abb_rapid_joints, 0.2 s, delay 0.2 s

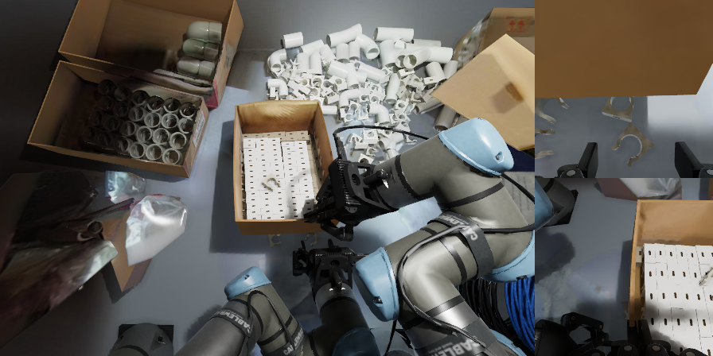R joints -64 -86 -122 -64 129 -66, 353 -91 203, -28 58 -77, 96 11 -27, 4. L joints -144 -107 -127 -20 114 -55, 286 -128 52, 50 3 -87, 7 -100 0, 66. Camera 352 1 771, 14 0 -99, 2 -100 0
T_ROB_R: MoveAbsJ [-64.0,-85.9,-122.1,-63.8,129.1,-66.1], vmax, fine, tool0;
T_ROB_R: g_MoveTo 4.3;
T_ROB_L: MoveAbsJ [-144.2,-107.3,-127.0,-20.2,114.4,-55.3], vmax, fine, tool0;
T_ROB_L: g_MoveTo 65.7;

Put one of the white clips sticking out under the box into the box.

T_ROB_R: g_MoveTo 0.0;
T_ROB_L: MoveAbsJ [-143.0,-111.9,-127.4,-14.9,114.1,-54.1], vmax, fine, tool0;
T_ROB_L: g_MoveTo 62.3;
